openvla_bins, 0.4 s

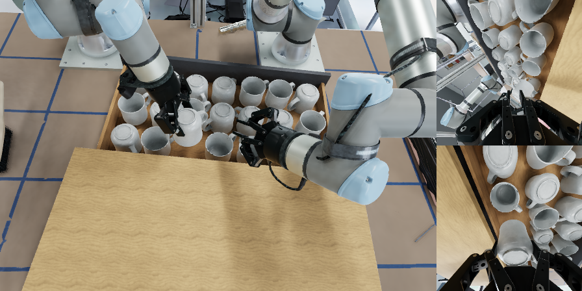R -84 -59 732, 30 57 77, 26 -82 51, 76. L 52 -41 670, -57 -32 76, -31 94 16, 27. Camera 795, 7 -49 -87

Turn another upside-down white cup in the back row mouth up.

127 116 114 112 150 128 104 118 122 119 158 121 123 77
